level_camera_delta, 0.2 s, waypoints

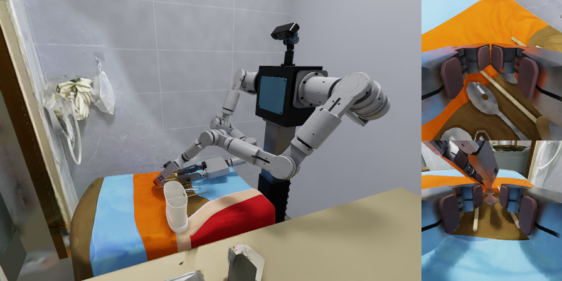R -181 599 1039, -96 18 -22, -22 3 98, 40. L -296 613 1003, -63 70 34, 47 -1 88, 15. Camera 631, 0 34 94, 100 0 0

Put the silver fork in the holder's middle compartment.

R500504500500500500488 L500500500499499499499
